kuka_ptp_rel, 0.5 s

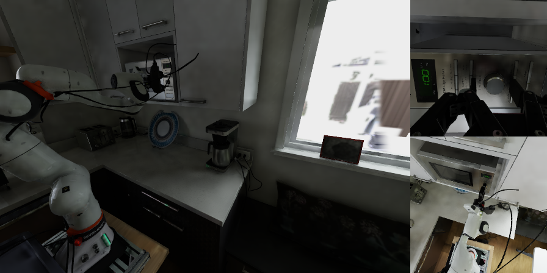R joints -24 -23 15 -126 -31 196 -54, 618 15 652, 100 -4 -1, -1 1 -100, 50. Camera -152 -676 648, 82 44 -36, 46 -89 -2

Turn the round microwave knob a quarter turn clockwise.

PTP_REL {A1 -0.23, A2 -0.01, A3 0.10, A4 0.08, A5 -0.54, A6 0.02, A7 0.55}
GRIP(49.7)
